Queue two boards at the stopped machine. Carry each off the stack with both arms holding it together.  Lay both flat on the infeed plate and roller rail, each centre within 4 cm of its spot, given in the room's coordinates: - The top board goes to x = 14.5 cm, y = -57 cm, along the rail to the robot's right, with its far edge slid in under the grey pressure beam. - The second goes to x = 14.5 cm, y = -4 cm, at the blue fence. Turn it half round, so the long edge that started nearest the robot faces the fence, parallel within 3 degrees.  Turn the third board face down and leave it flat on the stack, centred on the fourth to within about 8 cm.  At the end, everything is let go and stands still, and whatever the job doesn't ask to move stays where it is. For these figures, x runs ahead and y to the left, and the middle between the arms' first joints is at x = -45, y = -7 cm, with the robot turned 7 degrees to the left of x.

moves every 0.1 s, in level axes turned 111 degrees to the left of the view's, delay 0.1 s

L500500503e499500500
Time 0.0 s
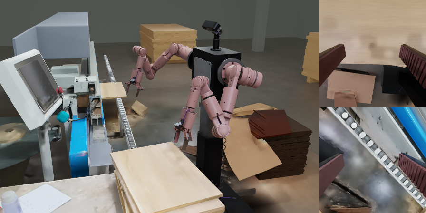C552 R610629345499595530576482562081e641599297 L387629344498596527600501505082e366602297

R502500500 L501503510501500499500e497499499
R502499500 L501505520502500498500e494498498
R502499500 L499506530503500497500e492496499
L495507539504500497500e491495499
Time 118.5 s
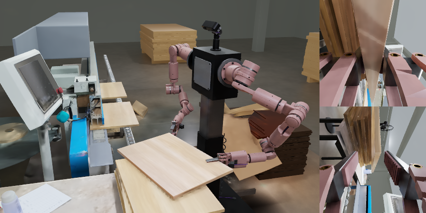C552 R477651317418500557500400500044e601623251 L371646313520502598501400502015e331585226

R498500500 L500501503500502500490
R498499500 L500502502500502499490
R498499500 L500502502
L500502502
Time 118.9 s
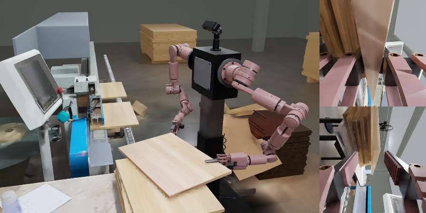C552 R476651317418500557500400500044e600622252 L371647314524502597501400502015e330585229

R498499500 L500502502500501500490
L500502502500502500490
L500502501
R499500500 L501502501
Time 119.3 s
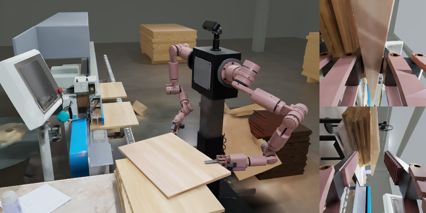C552 R475651317418500557500400500044e599622251 L371648315526501597500400501015e330585230

R499500500499499500500 L501502501501501500490
R499500500 L500501501
R499499501 L500501501500501500490
R498499500 L500502501
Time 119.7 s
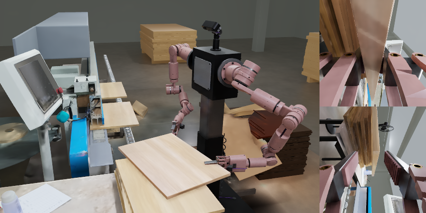C552 R475651317417501556499400500044e599622252 L371649316527501596500400501015e330586230

L501502501500501500490
R498500500 L501502501
L500502501500501500490
L500502501
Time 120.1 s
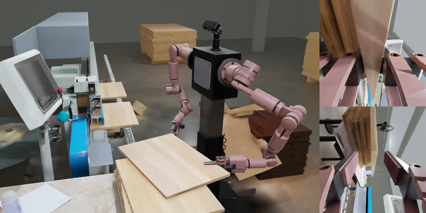C552 R474650317417500556500400500044e599622252 L371649316527500596500400500015e330587231

R499499500 L500502501500501500490
hold
hold
hold
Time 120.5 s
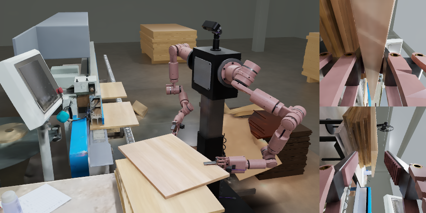C552 R474651317417501556500400501044e598622252 L371649317528500596500400500015e330587232

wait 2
R495500503
R490500506
R488499508
R488498508
R488498508
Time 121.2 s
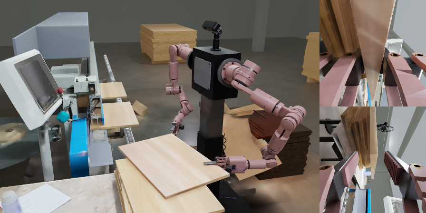C552 R470650319417501556499400500044e595622254 L371649317528500596500400500015e330587232

R492498505
R492499505
R489499507
R488498508
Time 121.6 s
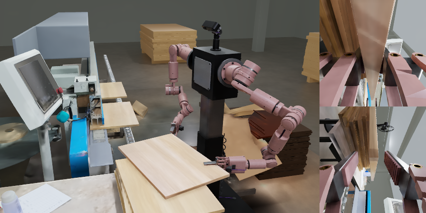C552 R466650322417501556499400500044e590621256 L371649317528500596500400500015e330587232

R488498508500501500500
R488498508
R492499505
R492499505
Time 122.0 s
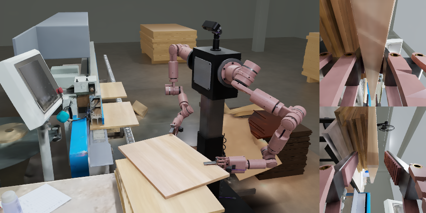C552 R461650325418501557499400500044e584619259 L371649317528500596500400500015e330587232

R490499507
R488497508
R487498508
R487498507
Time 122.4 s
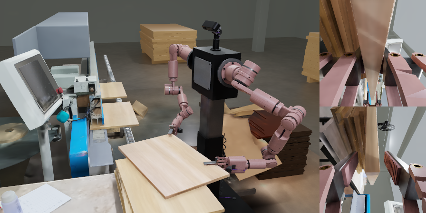C552 R457649328418501557499400500044e580617262 L371649317528500596500400500015e330587232

R492498505
R497499502500501500460
R500500500500501500460
R500500499500500500468
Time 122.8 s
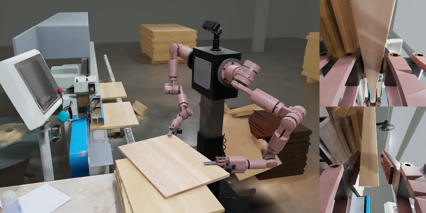C552 R455649330418501557499400500024e576616264 L371649317528500596500400500015e330587232

R500500500500500500485
R499499500500500500485
R500500500500500500485
R501496500 L500496500
R500490500 L500491500
R500486501 L500487500
